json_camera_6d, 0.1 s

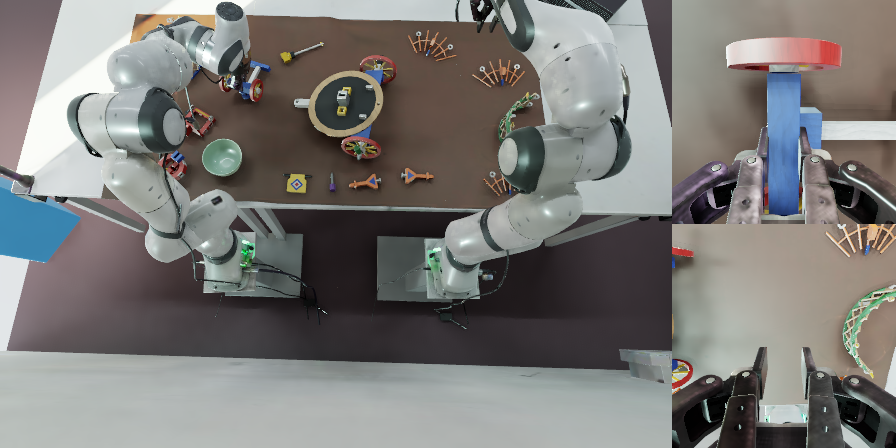R 405 -533 932, 4 27 96, 100 1 -5, 30. L -338 -497 1233, -17 18 97, 37 -90 23, 23. Camera 1142, 0 -25 -97
{"right": {"position": [0.405, -0.533, 0.932], "rotation": [0.022, -0.963, 0.268, 0.999, 0.009, -0.049], "gripper": 0.030}, "left": {"position": [-0.338, -0.497, 1.233], "rotation": [-0.913, -0.398, -0.087, 0.370, -0.899, 0.234], "gripper": 0.023}}

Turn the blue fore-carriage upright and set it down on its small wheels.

{"right": {"position": [0.405, -0.534, 0.932], "rotation": [0.021, -0.963, 0.268, 0.999, 0.008, -0.050], "gripper": 0.029}, "left": {"position": [-0.330, -0.486, 1.195], "rotation": [-0.897, -0.437, 0.061, 0.440, -0.874, 0.208], "gripper": 0.000}}
